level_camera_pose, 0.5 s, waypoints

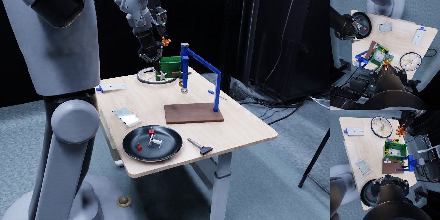R -22 404 992, 29 93 22, 95 -31 9, 0. L -6 322 1179, 27 96 6, -56 10 82, 16. Camera 628, 0 49 87, 100 1 0
R495601498529593522595469509000 L498580545527596506444510582016

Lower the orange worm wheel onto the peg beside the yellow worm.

L507578532520597511464496593000
